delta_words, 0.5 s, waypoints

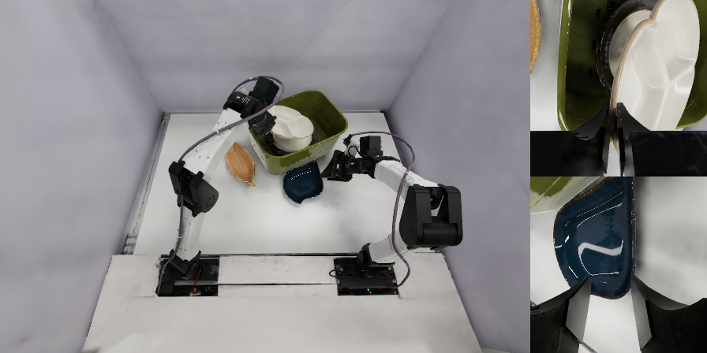R 245 770 445, -57 70 43, 80 60 7, 42. L 7 618 554, 5 79 60, 68 -47 56, 6. Camera 854, 0 87 49, 100 0 0

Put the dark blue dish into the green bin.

R right 10 down 9 away 1 tipnear 1 cw 2 tipright 3 open 1 L right 8 up 27 away 12 tipaway 5 ccw 2 tipright 3 close 6
